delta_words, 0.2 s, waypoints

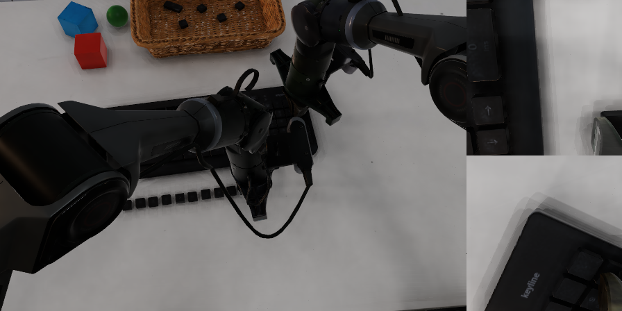R 120 650 410, 1 100 -2, 55 -3 -83, 3. L 39 665 270, 13 99 1, 14 -1 -99, 13. Camera 684, 0 90 44, 100 0 0

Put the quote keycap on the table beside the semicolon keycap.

R down 29 away 2 tipaway 0 open 1 L left 3 up 14 away 5 tipaway 0 open 17
